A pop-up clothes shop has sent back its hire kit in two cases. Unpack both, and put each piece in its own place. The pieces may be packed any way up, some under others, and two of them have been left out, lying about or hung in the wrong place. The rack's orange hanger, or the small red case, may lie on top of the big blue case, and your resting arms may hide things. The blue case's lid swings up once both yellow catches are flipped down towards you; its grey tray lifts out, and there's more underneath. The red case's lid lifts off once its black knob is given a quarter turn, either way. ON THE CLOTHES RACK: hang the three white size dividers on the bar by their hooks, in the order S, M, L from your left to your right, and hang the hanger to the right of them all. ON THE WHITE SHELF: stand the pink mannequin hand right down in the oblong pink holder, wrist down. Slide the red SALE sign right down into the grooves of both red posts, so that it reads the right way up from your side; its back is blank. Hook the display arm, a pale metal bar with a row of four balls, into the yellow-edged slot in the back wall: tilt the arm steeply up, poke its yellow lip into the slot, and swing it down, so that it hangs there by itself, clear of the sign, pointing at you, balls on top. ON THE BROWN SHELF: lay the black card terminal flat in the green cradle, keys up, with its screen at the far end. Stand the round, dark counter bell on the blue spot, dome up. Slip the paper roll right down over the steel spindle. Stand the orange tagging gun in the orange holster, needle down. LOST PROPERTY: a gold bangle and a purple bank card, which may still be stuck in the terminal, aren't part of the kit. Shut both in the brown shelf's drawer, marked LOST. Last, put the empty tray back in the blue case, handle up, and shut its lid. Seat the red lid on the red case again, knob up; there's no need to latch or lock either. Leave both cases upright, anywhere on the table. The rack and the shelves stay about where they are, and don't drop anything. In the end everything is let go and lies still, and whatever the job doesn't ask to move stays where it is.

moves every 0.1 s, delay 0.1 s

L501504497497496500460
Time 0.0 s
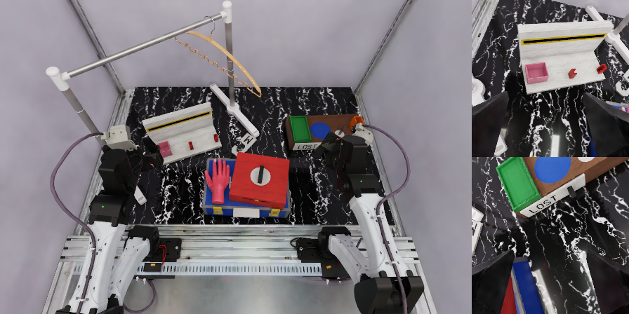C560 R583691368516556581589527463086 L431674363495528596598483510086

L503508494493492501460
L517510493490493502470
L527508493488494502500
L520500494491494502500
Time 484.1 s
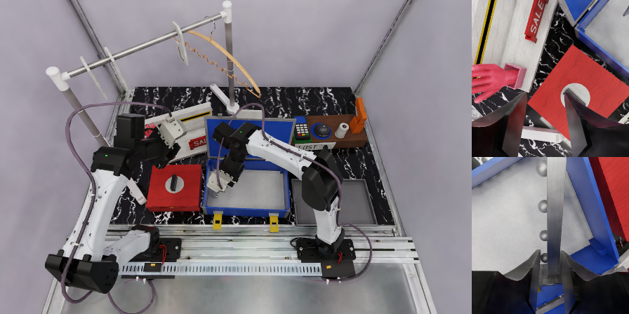C560 R494713351461588472417480552021 L452680361546568557555528421043

R504486480476516513490 L517490477507521517500
R502485480475514513490 L516490478507520517500
R500485480474513514490 L516490478507520517500
R499485481473512514490 L515491478507520517500
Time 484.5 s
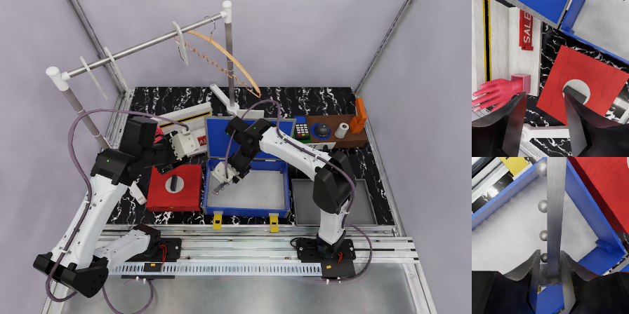C560 R497706347447576463427482566021 L459676354548571551531541414043

R500486481473512514490 L514490478507519517500
R499484481473511514490 L514491479507519517500
R498482482473511515490 L515492479507519517500
R497480483473511515490 L516493481507520517500
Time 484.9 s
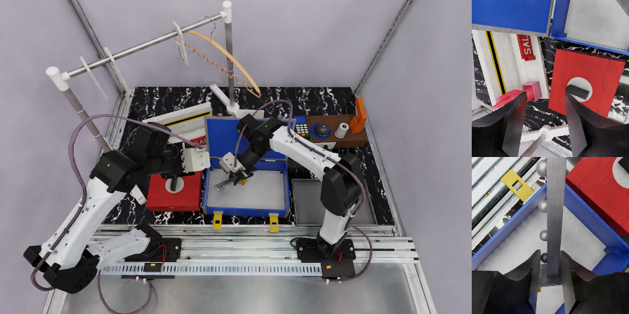C560 R498701343434561455437489577021 L465672347549573547506551414043

R498480484473511516490 L517494481507520517500
R499481485474510515490 L518497482507520518500
R499481486475510515490 L519499482507520518500
R499484488478508513490 L520500482507520517500
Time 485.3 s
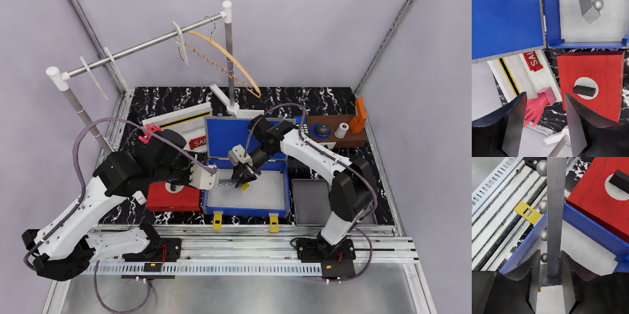C560 R500695339423543453447498585021 L473669341549577540479555419043

R499487490480507511490 L520500483507520517500
R499492492484505508490 L521501483507520517500
R500497494487503506490 L522502483507521517500
R500501495490501504490 L522502483507521516500
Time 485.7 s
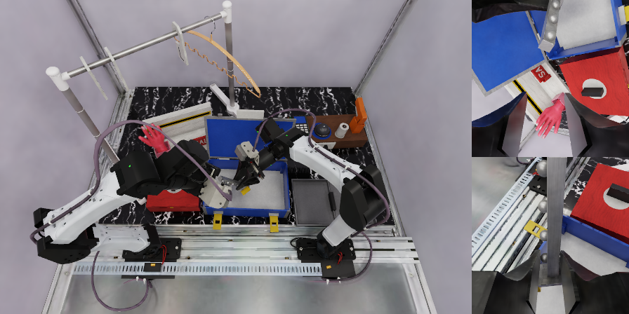C560 R501691336417531454453504588021 L481670335545583534454554429043

R500503497492500502490 L522502482507521516500
R500505498493500502490 L523501484507520514500
R500505498493500501490 L521501486507518512500
R500505498493500501490 L513501491505513509500
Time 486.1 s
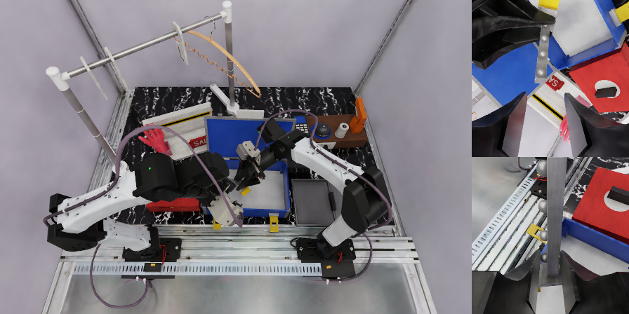C560 R501690336416530454453505588021 L490670330541586529434551444043

R500505498494500501490 L510504495505510507500
R500505498494500501490 L509506498504507505500
R499505498495500501490 L510508499503507504500
R499504500496500501490 L511509500503506503500
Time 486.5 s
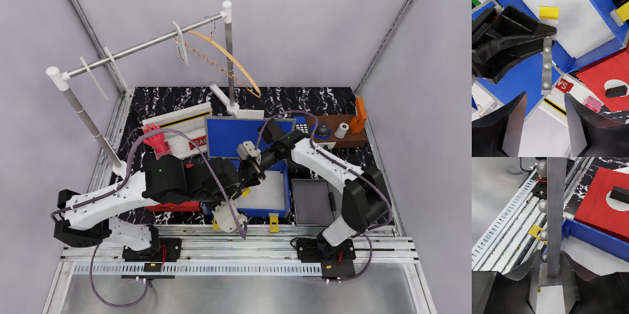C560 R501691335416528453454508588021 L493670329540587529428549450043

R498503501 L509508500502505502500
R499503501 L506510500501503502500
R499504501 L504513501501502503500
R500505501 L502517501500501504500
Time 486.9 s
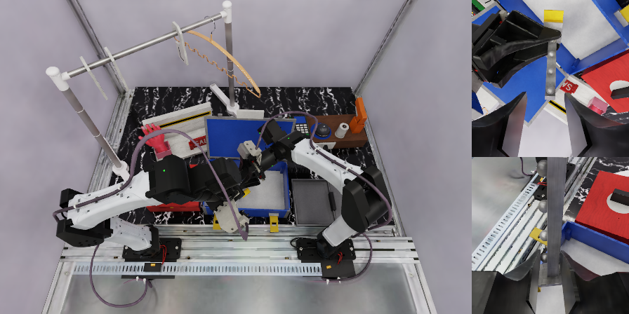C560 R501690335416526453453509588021 L494670329541587529427550453043

R500504501 L501518502500501505500
R500503500 L501516502500501504500
L501513501500501503500
L501511500
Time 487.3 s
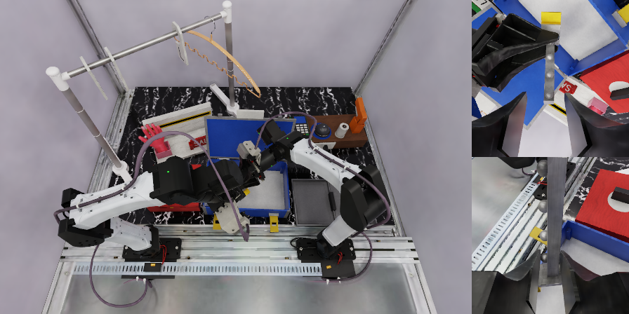C560 R501691335416526453453510588021 L495673330539588528426548453043

L501509500
L501509500
L500509500
L500508500
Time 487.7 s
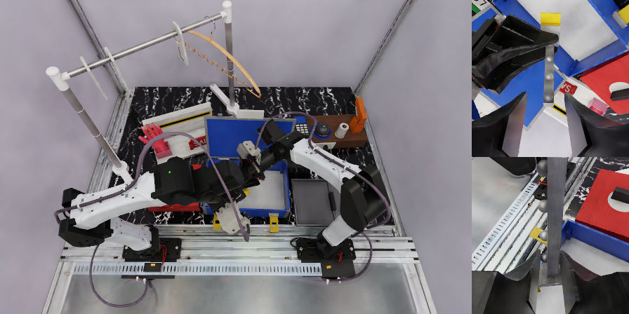C560 R501691335416526453453510588021 L495674330538588528426548453043

L500504500
hold
hold
hold
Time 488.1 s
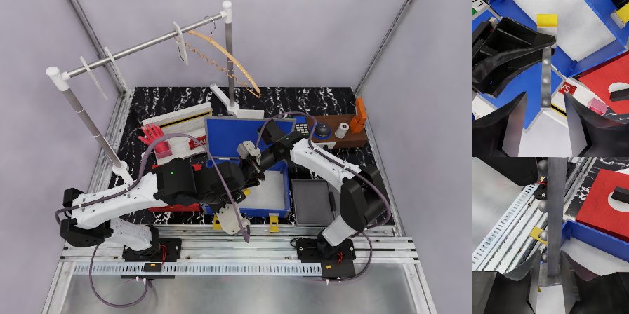C560 R501691335416526452453510588021 L495675330538588528425547454043

hold
L504504504500501499500
L508508508500501498500
L508511510
L506511510
L506509507
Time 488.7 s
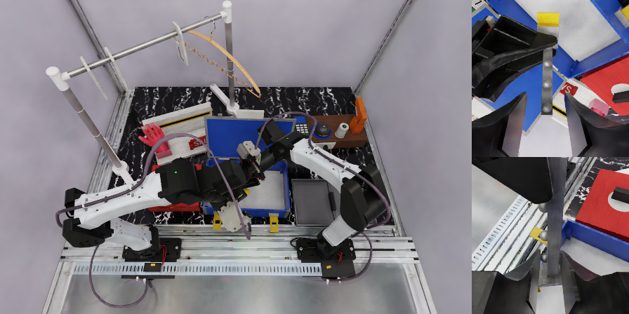C560 R501691335416526452453510588021 L495678333537588529425547454043

L506508505
L506506504
L506506504
L505504502
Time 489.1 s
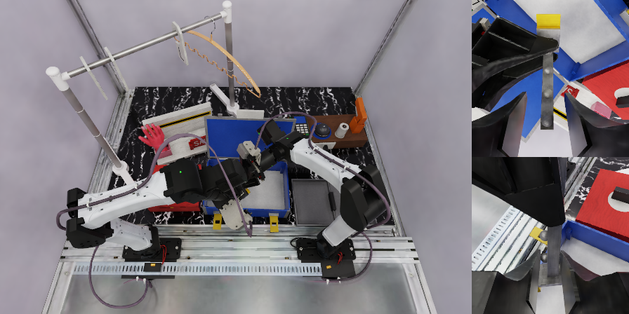C560 R501691335416526452453510588021 L496682335537588529425547454043

L505503502
L505504501
L504504501
L502506501498500500500
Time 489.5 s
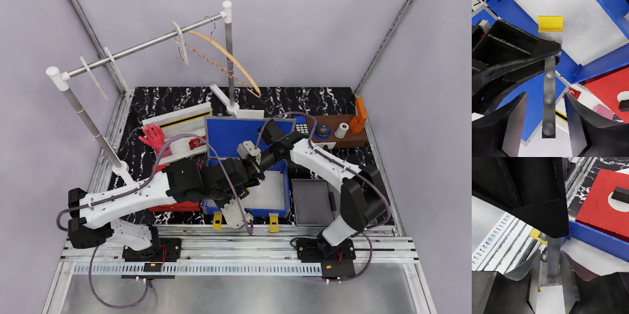C560 R501691335416526452453510588021 L497683336538588530425548454043

L501506501
L501506500
L501505499
L501502499
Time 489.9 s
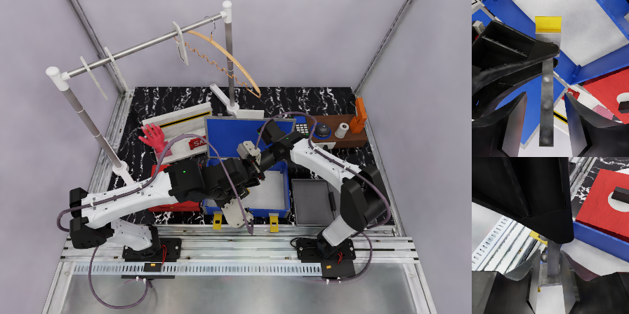C560 R501691335416526452453510588021 L497685336537588529425547454043

L502501499
L501501499
L501501498
hold
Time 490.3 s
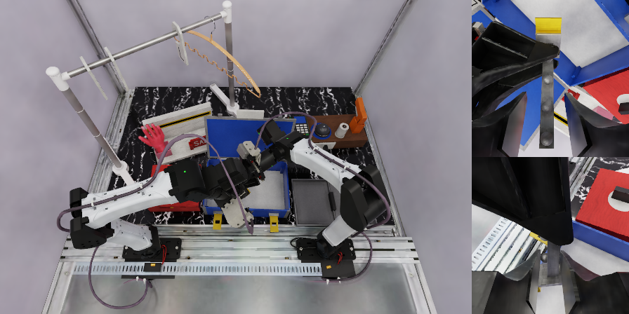C560 R501692335416526453454510588021 L497685336538588529425547454043

hold
L500500500500500500460
L500500500500499500460
L500500500500499500471
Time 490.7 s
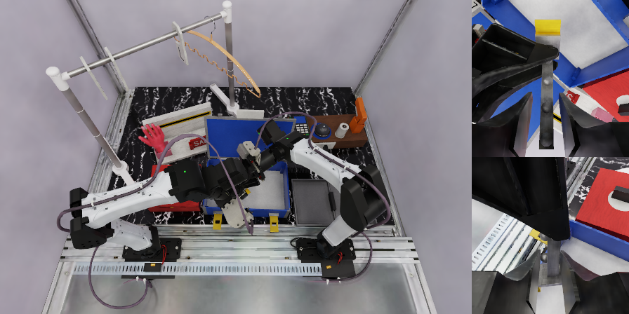C560 R501692335416526453454510588021 L497685336538588528425547453014

L501499500500500500488
L501499500500500500488
L501499500500500500488
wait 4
R500499500500500500520
R500499500500500501520
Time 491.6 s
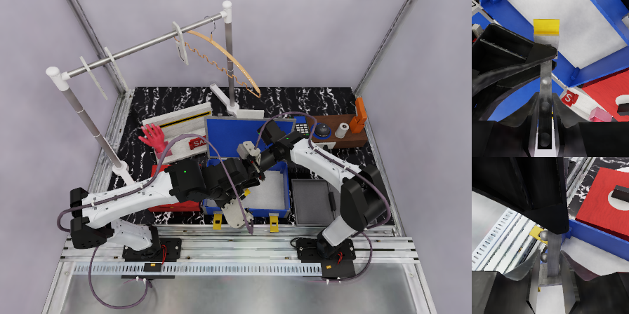C560 R501692335416527453454510588022 L497686336538588528425547453014

R500499500500500501518
L499496500
L499495500
L499495500
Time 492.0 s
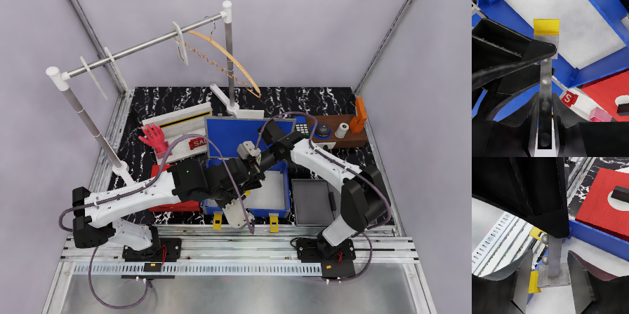C560 R501692335416527453454510588040 L498686336536589527424546453014

L499495500
R500500499 L499495500
R501500498499499500500 L499495500
R504498498 L499496500
R508497498499498499500 L499498500
R510495501
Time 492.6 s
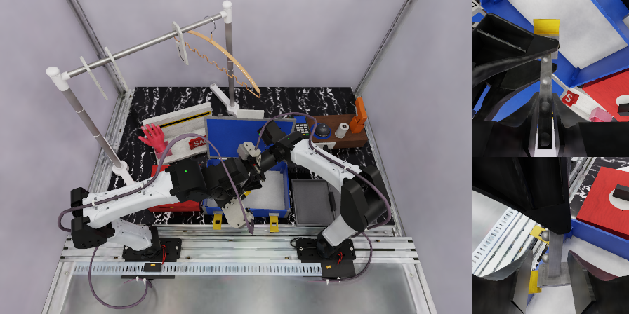C560 R502692334416527452453511588040 L498685336538588528425547453014

R510492504
R509493506
R508495506 L499501501500499500490
R508496506 L497501503500495499490
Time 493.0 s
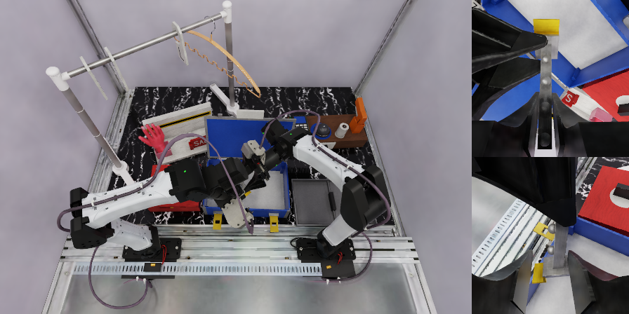C560 R505690335417528452453510588040 L498685336538588528425547453014

R508496507 L495501505499491498490
R508495507 L489502508498485496490
R508494506 L485503511497480494490
R507494506498500501500 L480505514496475493490
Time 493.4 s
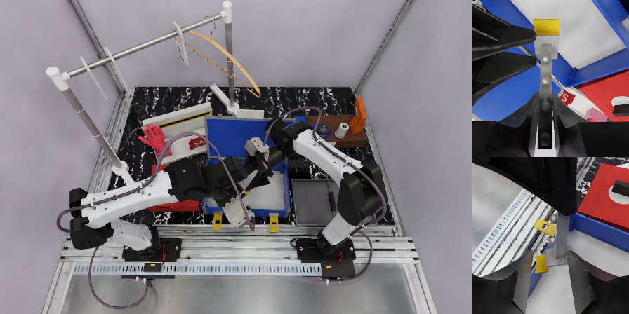C560 R508689337417528452453510588040 L496684337539588529431548446014

R507494506 L477508516496473493490
R507495508498501500500 L476512517495472493490
R507495510 L477513517496472493490
R510495514499505499500 L478512517496472493490
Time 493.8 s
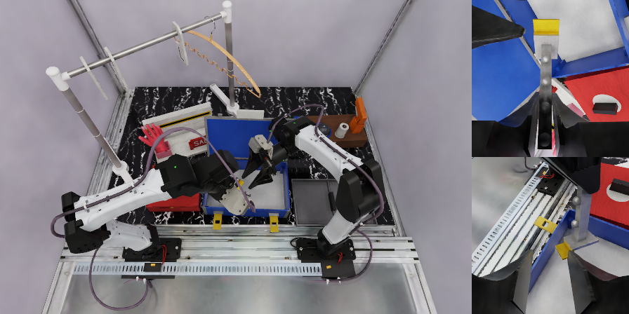C560 R510687339416528453454510588040 L489685341537586534450549429014

R513495517499509498500 L478511516496472492490
R520494518499515497500 L479510517496472492490
R525493516500520495500 L478511517496472493490
R532492512499523493500 L478511517496472493490
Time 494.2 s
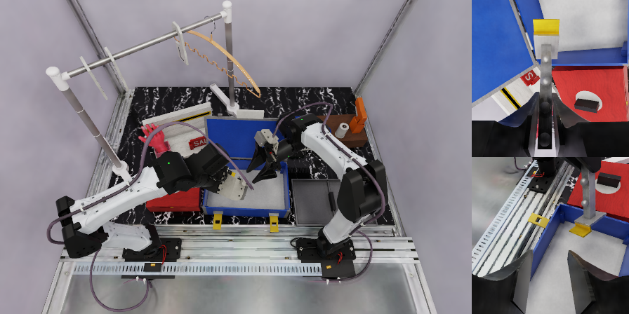C560 R515686343411528464466512593040 L482686346534586539474549417014

R534493511499525492500 L478512516496472493490
R536497513497526490500 L478512516496472493490
R537502513495526489500 L478511516496473492490
R536502513496526489500 L479511516497473492490
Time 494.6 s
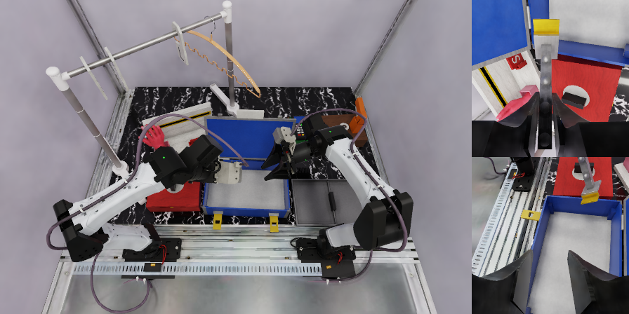C560 R526681345406531487490512599040 L476687350528585544500545411014

R536503513496525490500 L478512516497473492490
R532504511497523491500 L479512515496473493490
R528503511497520491500 L479511516496473493490
R521505509497515493500 L479511516496473493490
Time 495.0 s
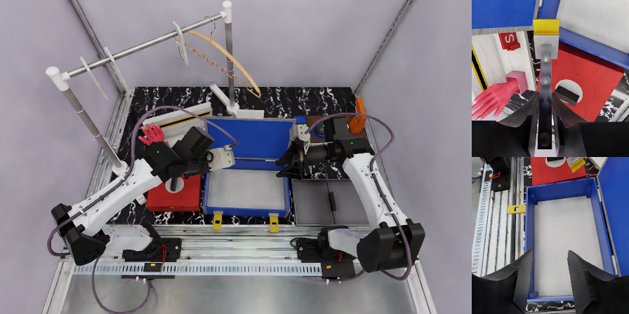C560 R535679347407536508513513598040 L469688355523585547526541413014

R516506509498511494500 L480512516496473493490
R511507508498507495500 L481513516495473493490
R507508507499504495500 L482513517495473492490
R505507507499503496500 L482512517495473492490
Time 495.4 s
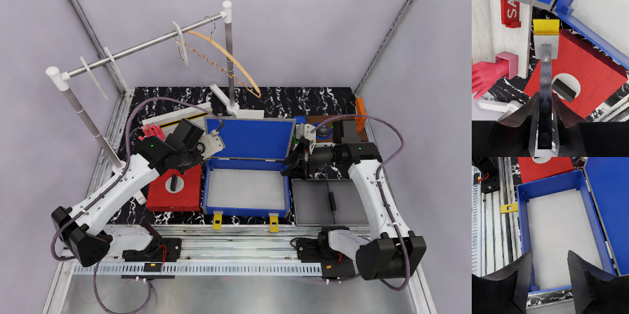C560 R538679347408538514520514597040 L462690359516586549551535421014

R505507506499503496500 L483510517496473491490
R505507506499503496500 L484508517496474491490
R505507506500503496500 L485507518496474491490
R504506506500502496500 L485505519497474491490
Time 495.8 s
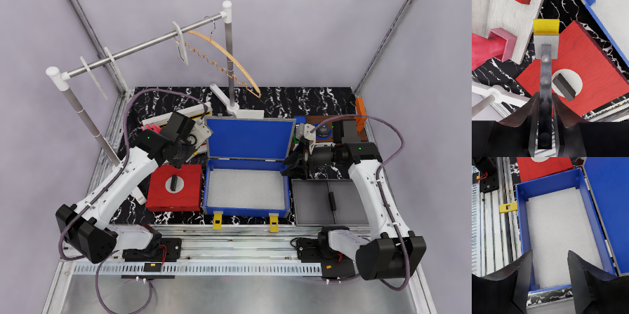C560 R538680348409539515522514597040 L454692363508587548572528437014

R503504505 L484506518496474491490
R502503503 L485507517496474491490
R501501502 L485508517496473490490
L489510517496473491490
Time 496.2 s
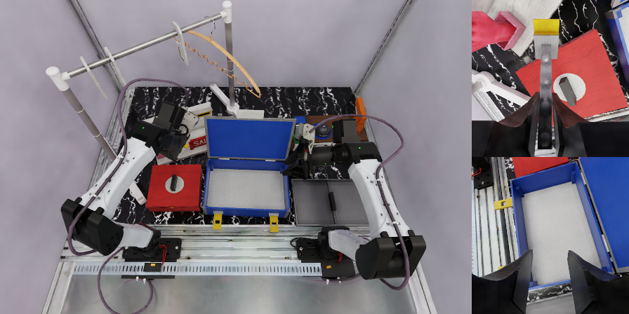C560 R539681349411542516524514596040 L448693369502588547588521457014

L491511518496472491490
L496513519496472491490
R499498500 L499514519496471491490
R499498500 L503516520495471491490
